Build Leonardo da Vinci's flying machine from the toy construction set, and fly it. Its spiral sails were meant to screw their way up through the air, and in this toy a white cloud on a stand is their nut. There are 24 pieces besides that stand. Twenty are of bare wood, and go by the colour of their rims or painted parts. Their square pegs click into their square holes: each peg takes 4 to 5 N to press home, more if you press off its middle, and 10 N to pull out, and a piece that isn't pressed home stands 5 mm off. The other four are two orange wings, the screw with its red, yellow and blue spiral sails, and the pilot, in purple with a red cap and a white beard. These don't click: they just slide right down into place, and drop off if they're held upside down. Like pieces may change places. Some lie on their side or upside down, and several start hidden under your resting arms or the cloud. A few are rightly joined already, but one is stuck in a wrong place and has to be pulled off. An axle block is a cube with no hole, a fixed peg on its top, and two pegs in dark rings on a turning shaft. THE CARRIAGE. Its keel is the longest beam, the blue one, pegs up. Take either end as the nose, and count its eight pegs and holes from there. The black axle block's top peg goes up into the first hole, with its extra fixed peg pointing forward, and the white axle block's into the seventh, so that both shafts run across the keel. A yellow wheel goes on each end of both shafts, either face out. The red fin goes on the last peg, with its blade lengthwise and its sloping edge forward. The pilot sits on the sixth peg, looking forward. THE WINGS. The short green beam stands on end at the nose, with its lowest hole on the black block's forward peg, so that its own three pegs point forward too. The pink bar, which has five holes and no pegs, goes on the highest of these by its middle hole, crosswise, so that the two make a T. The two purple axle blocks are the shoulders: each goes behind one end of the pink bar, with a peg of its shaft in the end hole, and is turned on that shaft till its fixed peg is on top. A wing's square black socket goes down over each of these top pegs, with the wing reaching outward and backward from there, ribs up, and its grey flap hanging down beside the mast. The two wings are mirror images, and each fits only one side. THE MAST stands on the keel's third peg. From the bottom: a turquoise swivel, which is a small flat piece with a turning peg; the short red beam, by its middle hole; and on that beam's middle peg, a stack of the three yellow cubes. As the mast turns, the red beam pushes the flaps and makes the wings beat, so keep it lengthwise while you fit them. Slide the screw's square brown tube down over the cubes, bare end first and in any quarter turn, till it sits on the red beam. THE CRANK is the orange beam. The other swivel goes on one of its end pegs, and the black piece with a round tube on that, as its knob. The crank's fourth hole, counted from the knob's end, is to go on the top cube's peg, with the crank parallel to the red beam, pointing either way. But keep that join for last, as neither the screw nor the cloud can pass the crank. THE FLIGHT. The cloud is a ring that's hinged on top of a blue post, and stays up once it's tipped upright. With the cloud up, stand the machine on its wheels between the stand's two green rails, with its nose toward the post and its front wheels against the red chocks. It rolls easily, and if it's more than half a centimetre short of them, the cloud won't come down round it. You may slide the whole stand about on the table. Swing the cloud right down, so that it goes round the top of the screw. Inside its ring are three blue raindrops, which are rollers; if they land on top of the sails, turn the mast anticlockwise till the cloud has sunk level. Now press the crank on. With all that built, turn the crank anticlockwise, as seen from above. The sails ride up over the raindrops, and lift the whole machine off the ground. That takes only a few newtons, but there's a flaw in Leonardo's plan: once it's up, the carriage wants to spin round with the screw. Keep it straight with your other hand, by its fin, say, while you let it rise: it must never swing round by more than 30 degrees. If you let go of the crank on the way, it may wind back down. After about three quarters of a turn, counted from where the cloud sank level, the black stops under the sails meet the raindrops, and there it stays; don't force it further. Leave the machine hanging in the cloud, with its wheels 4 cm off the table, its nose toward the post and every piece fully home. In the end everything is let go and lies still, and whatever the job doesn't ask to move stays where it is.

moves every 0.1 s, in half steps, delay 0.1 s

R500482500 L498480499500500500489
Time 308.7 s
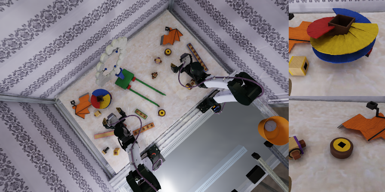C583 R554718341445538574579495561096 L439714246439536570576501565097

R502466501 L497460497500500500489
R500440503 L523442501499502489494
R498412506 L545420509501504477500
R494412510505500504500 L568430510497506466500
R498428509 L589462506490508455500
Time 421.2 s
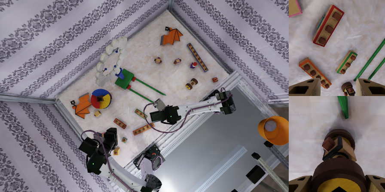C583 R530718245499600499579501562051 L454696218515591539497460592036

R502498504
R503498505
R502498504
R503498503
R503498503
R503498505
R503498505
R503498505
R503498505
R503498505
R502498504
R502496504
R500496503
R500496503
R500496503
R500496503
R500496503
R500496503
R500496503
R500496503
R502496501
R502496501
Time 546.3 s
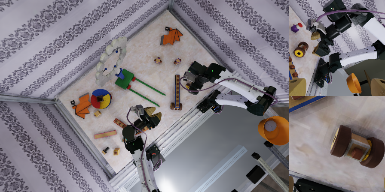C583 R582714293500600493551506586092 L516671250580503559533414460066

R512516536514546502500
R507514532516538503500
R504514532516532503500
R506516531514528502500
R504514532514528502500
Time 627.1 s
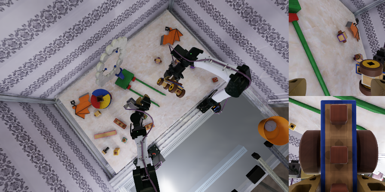C583 R532701294445562444583538459031 L494705273517533593553418520066

R537510497522508458490 L472518437471492497500
R533506499521506466490 L478516445477494496500
R535504498524506465490 L474512444475492495500
R539508504528508461490 L475514443471492494500
R533506504524506465490 L480508455478496495500
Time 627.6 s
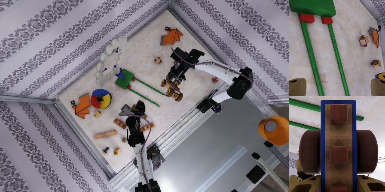C583 R537703292458576451589523460031 L484708262504550587549424542066

R536508504527506465490 L476494457480492493500
R542510506532506462490 L469488459480490493500
R536506507527504468490 L478480471487494494500
R539508507531504466490 L473482467487492494500
R543512510535504464490 L471490460481490492500
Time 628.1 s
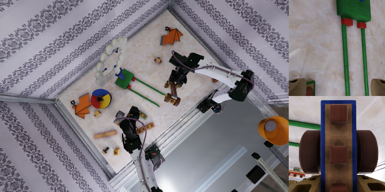C583 R542706290473588460592511461031 L475712251493566575541433562066

R537508512533504470490 L478486471488494493500
R541510511537502468490 L472484468485492493500
R547516513540504465490 L470488461482490490500
R542514512536502470490 L477484475488492493500
R549518513539502470490 L473492470485490490500
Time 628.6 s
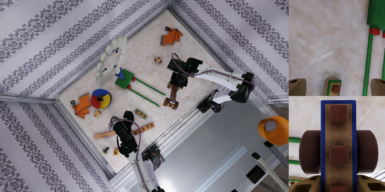C583 R546708289487596474593503463031 L465713241484577561530444578066

R555524515544502466490 L470502464480488486500
R550520516537502471490 L475500474486490488500
R547522519543500474490 L472504471483488486500
R549524523549498473490 L469508466480488483500
R542518522545498478490 L472504477486490486500
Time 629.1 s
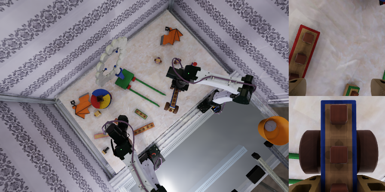C583 R553713286503600491594494465031 L456714231479587545515458589066

R533518525548496483490 L469508471484488484500
R533520533554496485490 L470512467483488480500
R528516532549496489490 L472508477487490481500
R523518535552494491490 L469512471485488480500
R518518538558494494490 L469514466482486477500
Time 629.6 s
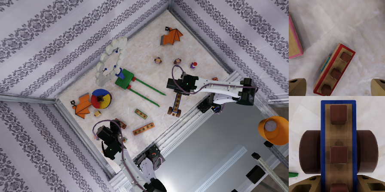C583 R558717285512599508595491469031 L447715223480593529502470595066

R514514536554494495490 L474512475485488480500
R512516536554494498490 L469518471484488479500
R507514542556494502490 L473520470485488477500
R507512542553494502490 L473520473488488477500
R502508541543496505490 L479524475488490477500
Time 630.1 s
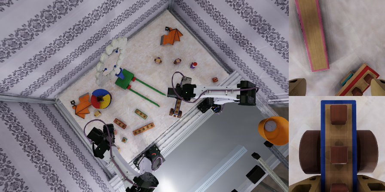C583 R562723285515594530596493474031 L437719213485598511487487598066

R495502543535498505490 L486522483492494478500
R497502541527500505490 L487522487494494479500
R496500539526500503490 L491522489495494481500
R500502537524500502490 L495518496497496482500
R502500535524500499490 L502518501500498484500
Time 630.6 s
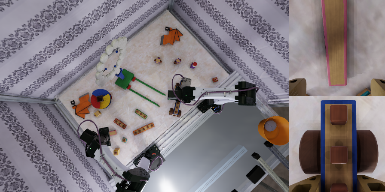C583 R561726286513593535596497474031 L432722207492600501481497598066

R504500535523500498490 L502518504503498484500
R503500534523500498490 L505518504503498484500
R504504535523500498490 L503520505503496484500
R506506534523500498490 L503520505503498484500
R504506532521500497490 L505518509504498485500
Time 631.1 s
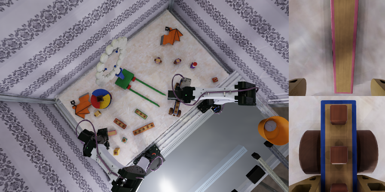C583 R561726287512592536596498474031 L430724205495600497479502598066

R504504529520500498490 L507512511506498487500
R502504528518500497490 L510510513507498488500
R502504528518500497490 L511508515509500489500
R504504527518500497490 L511508515509500489500
R504504527518500497490 L511508515509500489500
R502504528518500497490 L513508516509498489500
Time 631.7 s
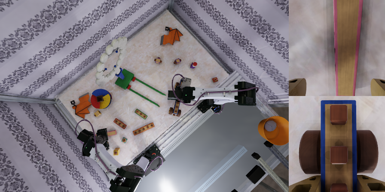C583 R561726287512592537596498474031 L430725204496600496479503598066

R502504528518500497490 L513508516509498489500
R504504527518500497490 L513508516509498489500
R504504527518500497490 L513508516509498489500
R504504527518500497490 L513508516509498489500
R502504528518500497490 L513508516509498489500
R502504528518500497490 L511508515508498491500
R502504525517500499490 L508506515508498491500
R502504523515500497490 L507502514506498492500
R502504523515500497490 L505500512507498495500
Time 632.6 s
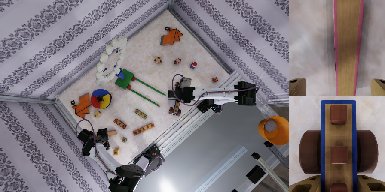C583 R561726288512592538596498473031 L430726205498600496479503598066

R502502523514500499490 L507500511507498495500
R502502523514500499490 L507502511507498495500
R500502521513500497490 L507502511507498495500
R502502520513500497490 L507502511507498495500
R500502518513500497490 L507502511507498495500
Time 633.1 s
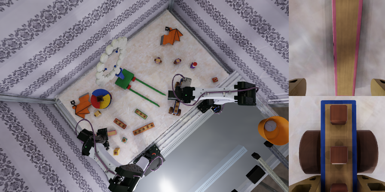C583 R561726288512591539596498473031 L430726205498600497479503598066

R500502518513500497490 L507502511507498495500
R502502520513500497490 L506502508505498497500
R502502520513500497490 L503500505
R502502520513500497490 L503500503
R502502520513500497490
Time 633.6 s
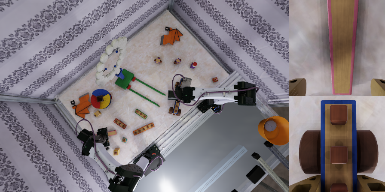C583 R561726288512591539596498473031 L431726206500600499479501598066

R502502520513500497490
R500502518513500497490
R500502516510500498490
R499500510507500498490
R499500507
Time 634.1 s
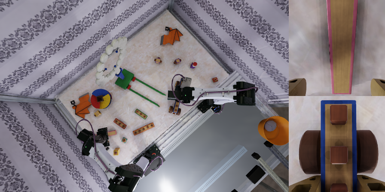C583 R562727289513590542596498473031 L431726206500600499479501598066

R498500506
R498500506
R498500506
R498500506
R499500504
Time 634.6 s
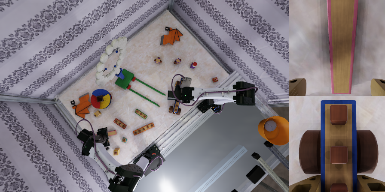C583 R562727290514589543596498473031 L431726206500600499478501598066

hold
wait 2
R497500503502500501525
R497500503502500501525
R499500502502498501522
hold
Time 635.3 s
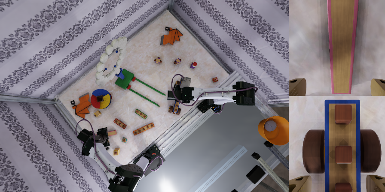C583 R561727290512589543596500473055 L431726206500600499478501598066

R507500501
R509498502
R507480485494500498500 L483496499
R504464470488500498500 L469492497
R504460470488500498500 L466490497
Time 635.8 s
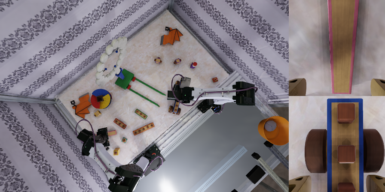C583 R560727290512590543596500473055 L430726206500600499478501597066

R503448469490500499500 L459492497
R508446472493500496500 L464492496
R511444475494500498500 L463494495498506499500
R512446476 L467496496498506499500
R517456480 L477496496498506499500
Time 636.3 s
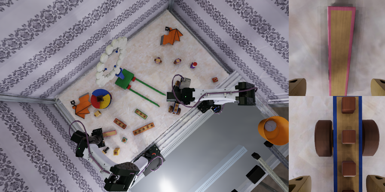C583 R558721286511591541596501473055 L422724205500600500475500597066

R515458482 L481502497498508499500
R514460483 L484506497498508499500
R513458482 L481510497498508499500
R513458482 L481510497500506500500
R513458482 L478510498500506500500
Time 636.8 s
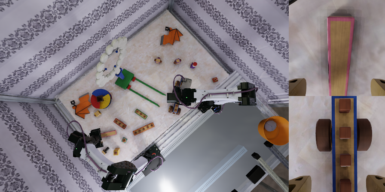C583 R558717285512591540596500473055 L420725205501600499475501597066

R513464485 L482506500502506501500
R514470486 L483504501500506503500
R515474489 L487502503500506503500
R513474487 L487500503500506503500
R512474489 L487500503500506503500
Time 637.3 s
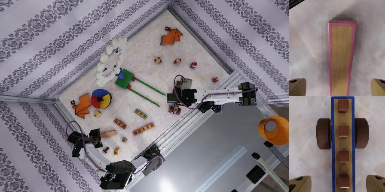C583 R558716284512591540596499473055 L420726204502600499475502597066

R512474489 L487500503500506503500
R510474488 L487500503500506503500
R510474488 L487500503500506503500
R512474489 L490502502500506503500
R512474489 L492502501
R512476489 L494502500
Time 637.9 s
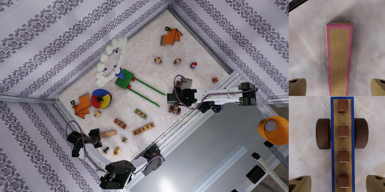C583 R558716284512591540596499472055 L419725205501600499477501597066

R510476488 L494502500
R510476488 L494502500
R512476489 L494502500
R512476489 L494502500
R512476489 L494502500
R512476489 L494500500
R510476488 L494500500
R509478489 L494500500
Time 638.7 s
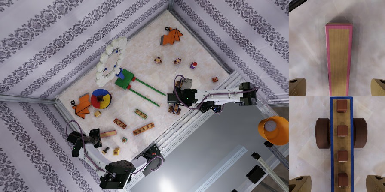C583 R559715284512591540596499473055 L419726205501600499478501598066

R508486494 L494500500
R508494496 L494500500
R505494497 L496500502
R505494497
R505494497
